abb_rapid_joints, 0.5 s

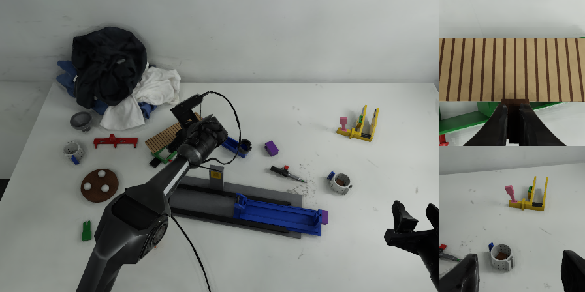R joints -9 31 -29 5 25 -5, 235 -324 263, 91 -11 -41, -12 -99 1, 50. L joints -30 143 -127 39 66 -82, 547 127 65, 51 39 -77, 62 -78 1, 8. Camera 18 25 774, 57 0 -82, 0 -100 0
T_ROB_R: MoveAbsJ [-9.1,31.1,-28.7,5.0,25.2,-5.2], vmax, fine, tool0;
T_ROB_R: g_MoveTo 50.2;
T_ROB_L: MoveAbsJ [-29.7,142.6,-127.3,39.0,65.7,-81.7], vmax, fine, tool0;
T_ROB_L: g_MoveTo 7.6;

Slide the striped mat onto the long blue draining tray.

T_ROB_R: g_MoveTo 51.4;
T_ROB_L: MoveAbsJ [-41.7,131.9,-118.7,40.4,65.4,-83.2], vmax, fine, tool0;
T_ROB_L: g_MoveTo 0.0;
